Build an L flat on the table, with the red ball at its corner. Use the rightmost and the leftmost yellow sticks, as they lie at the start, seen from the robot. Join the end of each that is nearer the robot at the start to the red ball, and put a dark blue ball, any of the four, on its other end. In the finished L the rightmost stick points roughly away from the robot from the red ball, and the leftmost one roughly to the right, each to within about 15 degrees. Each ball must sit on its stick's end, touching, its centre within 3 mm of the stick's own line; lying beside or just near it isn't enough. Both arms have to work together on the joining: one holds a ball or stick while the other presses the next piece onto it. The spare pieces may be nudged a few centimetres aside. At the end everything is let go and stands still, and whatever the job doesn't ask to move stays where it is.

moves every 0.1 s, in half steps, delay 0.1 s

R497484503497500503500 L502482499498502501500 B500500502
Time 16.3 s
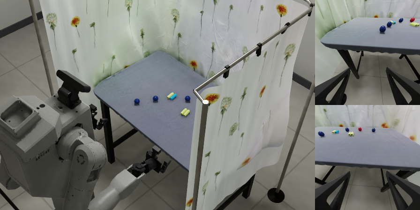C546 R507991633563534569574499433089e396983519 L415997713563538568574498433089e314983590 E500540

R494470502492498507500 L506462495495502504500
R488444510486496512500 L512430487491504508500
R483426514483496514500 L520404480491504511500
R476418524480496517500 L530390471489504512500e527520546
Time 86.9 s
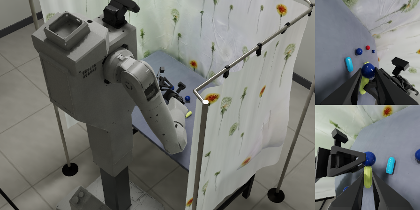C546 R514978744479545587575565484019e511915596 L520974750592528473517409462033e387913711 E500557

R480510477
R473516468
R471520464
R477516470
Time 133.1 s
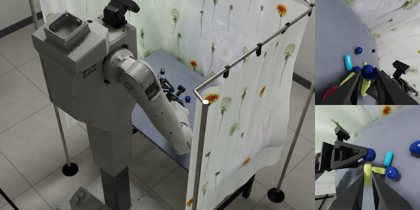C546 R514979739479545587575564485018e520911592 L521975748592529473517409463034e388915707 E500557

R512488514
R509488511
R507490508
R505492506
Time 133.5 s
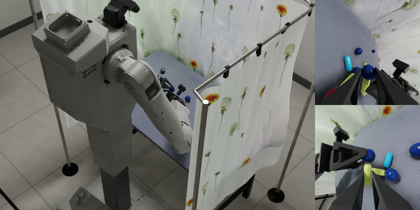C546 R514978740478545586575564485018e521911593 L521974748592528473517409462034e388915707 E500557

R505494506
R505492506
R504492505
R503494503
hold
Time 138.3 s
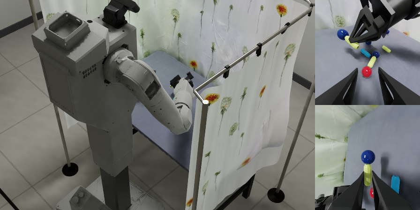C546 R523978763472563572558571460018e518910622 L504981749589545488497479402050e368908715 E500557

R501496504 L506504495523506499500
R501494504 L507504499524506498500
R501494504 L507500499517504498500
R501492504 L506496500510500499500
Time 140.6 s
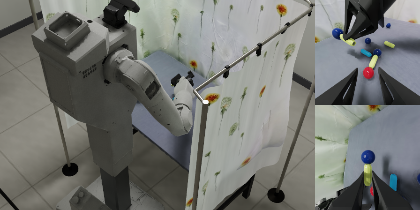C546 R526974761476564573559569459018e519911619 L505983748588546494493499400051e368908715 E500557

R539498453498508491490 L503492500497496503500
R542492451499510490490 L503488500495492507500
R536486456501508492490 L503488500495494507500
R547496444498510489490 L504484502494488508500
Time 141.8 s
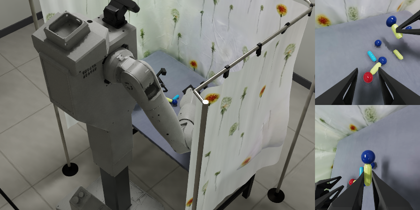C546 R548973736501567574562558447018e522911594 L511977751572569513529487405046e373912709 E500557

R503496497 L543492495484472519489
R503496497 L546494495486472517500
R503496497 L544498496484474519500
R504496499 L541504496484474519500
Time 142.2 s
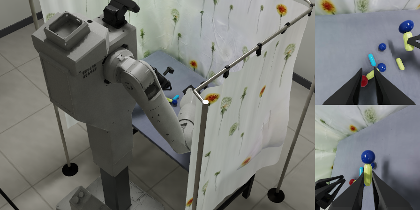C546 R548973736501567574562558447018e522911593 L517976752557580520550485415029e387916701 E500557

R504496499 L540506494484474519500
R503498497 L540510492484472519500e591500471
R503498497 L536512490485476516500e579494484
R502496499 L530510495489484512500
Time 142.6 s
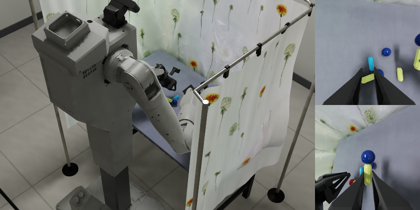C546 R548972736502567574562558447018e522911593 L524979752541589521568486428029e404918693 E500557

L515510505494486511500
L509508498495492507500
L509508495495496504500e509492519
L507510496495494504500e504490529
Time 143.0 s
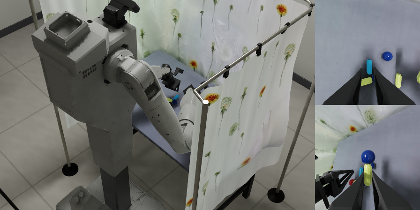C546 R548972736502567574562557447018e522911593 L527982752533592520575487435029e413918691 E500557

L502510509500494506500
L497506521501492504500
L501504507
L503506500e500492518
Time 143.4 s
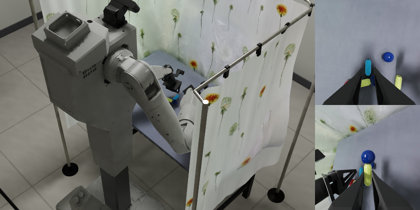C546 R548972736502567574562557447018e522911593 L527984753530593520577489438029e415917694 E500557

L503502497e497494518
L500496503
L493496514
L495498510
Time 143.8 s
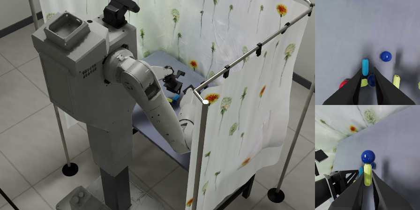C546 R548972736502567574562557447018e522911593 L528985751530593519577487438029e415916695 E500557

L497496505
L498496504
L497498503
hold
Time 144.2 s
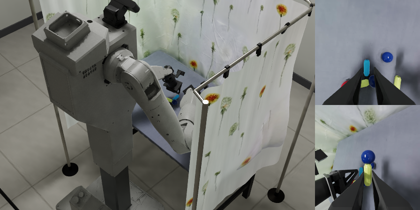C546 R548972736502567574562557447018e522911593 L528985751530593519578488438029e415916696 E500557

hold
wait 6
L500506500498502501500
L501514502498504501500
L501526502501506502500
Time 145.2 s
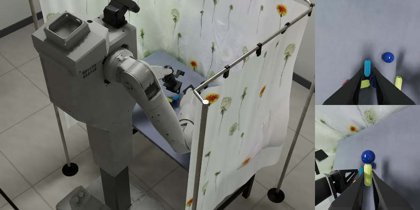C546 R548972736502567574562557447018e522911593 L527986752530594519577488438029e414916697 E500557

L501532502501506502500e496488535
L500532500e496488535
L498526510
L498514513502498499482
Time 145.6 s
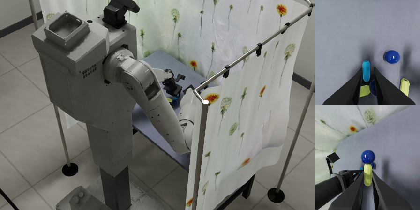C546 R548972736502567574562557447018e522911593 L528993751530594518575488435029e414915701 E500557

L498512501500500500482
L503504495500502500490e497492518
L503500495500502500493e496490522
L501502504498500501493
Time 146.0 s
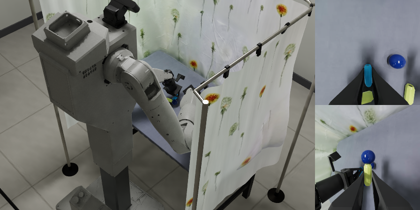C546 R548972736502567574562557447018e522911593 L528994752531593519575489435018e415914704 E500557

L502498514498500501493
L506500513
L508500512
L508500512e510486523
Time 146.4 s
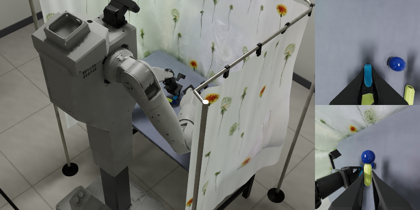C546 R548972736502567574562557447018e522911593 L529994755531593518575488435018e416913707 E500557

L507500508e505486524
L507500508
L505500515
L505500509
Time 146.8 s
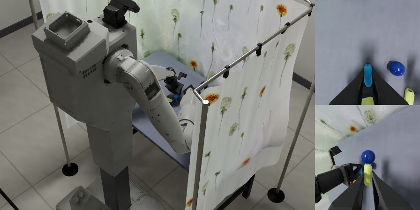C546 R548972736502567574562557447018e522911593 L531994757530594518575489435018e417911710 E500557

L503502503
L502502499e500490518
L503500497500500500504e499490517
hold
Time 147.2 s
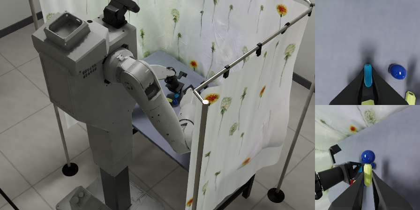C546 R548972736502567574562557447018e522911593 L532994758530593519575488435018e418910712 E500557

L496502501500498500490
hold
L499500496500500500504
hold
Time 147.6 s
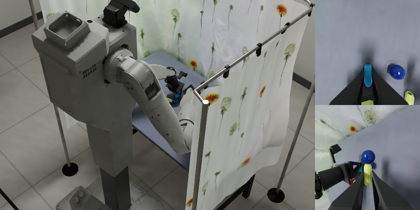C546 R548972736502567574562557447018e522911593 L532994758531593518575488435018e418910713 E500557

hold
L499498498500500500514
L499498498500500500513
L499498498500500500509
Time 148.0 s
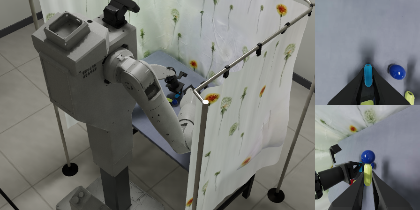C546 R548972736502567574562557447018e522911593 L532994758531593518575488435025e418910713 E500557

L501494502
L503494503
L503494503
L503494500
L502496499
L500490500
L501482502
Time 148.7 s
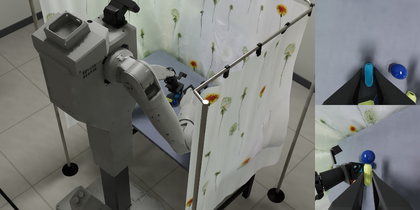C546 R548972736502567574562557447018e522911593 L531995758530594518576488436029e418910713 E500557

L500466500502502499500
L497454497502504499500
L485452495503510492500e447496527
L472456492507516486500e424492537
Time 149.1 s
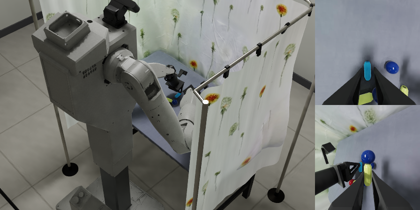C546 R548972736502567574562557447018e522911593 L532988757532593519574488434029e414910714 E500557

L451468498511522485510
L438478501513522484510
R498496504 L434486494514524483519
R495496507500498500490 L433492487514526483515
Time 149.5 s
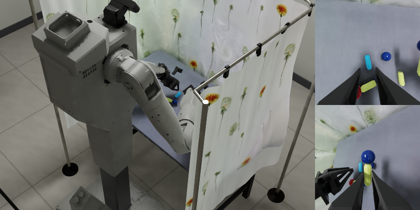C546 R548972736502567574562557447018e522911593 L525981755547586519561484423040e397909721 E500557

R480496523501494504490 L435494482513526481508
R470494536501492507490 L437494488511524482500
R455494552502490511490 L447498493509516489500
R446494563502488514490 L456502495508510493500
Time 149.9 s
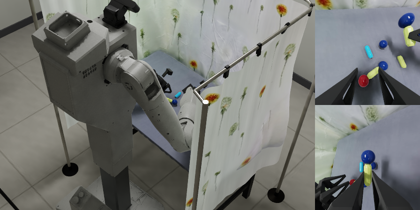C546 R546973739498568574563558448018e522911596 L514980752561578516544484412051e379905726 E500557

R461496547502492511490 L479500494503506495500
R464496547502492511490 L494498490
R454502551502490511490 L498498494
R469502540499494508490e481502543 L500496497
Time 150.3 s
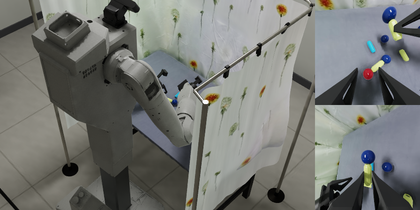C546 R537974748488567574561563453018e520912605 L509981752563576516541485410051e373903727 E500557

R461498544502494509490e478502545 L500496494
R459500544504492510490 L502496496
R465508539499492508490 L502496496
R478500527500494506490 L502496496
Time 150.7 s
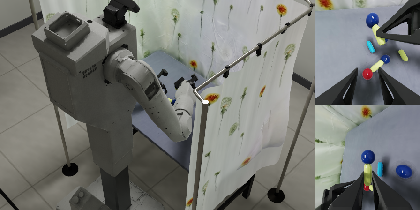C546 R530975756480565573559567456018e517912613 L509981751563576516541484410051e373903727 E500557

R483496526501496504490 L502496496
R484500522501496504490
R484504519500496506490
R482500519501496504490
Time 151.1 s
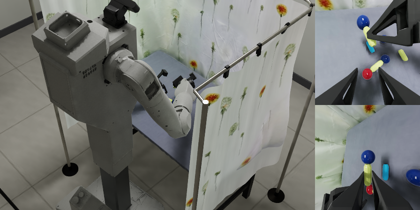C546 R527976760476565573559569458018e517912618 L509981751564576516541484410051e373903727 E500557

R483498517501498504490
R486498515501498504490
R486500515
R486500515500496503490
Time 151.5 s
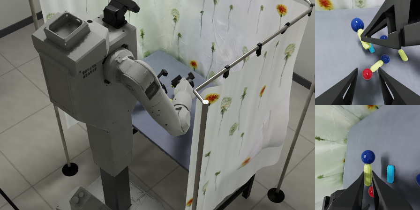C546 R525977762474564572557571459018e516911621 L509981751564576516541484410051e373903727 E500557

R489498512e509490513
R495496507e511490506
R502492506
R506496500
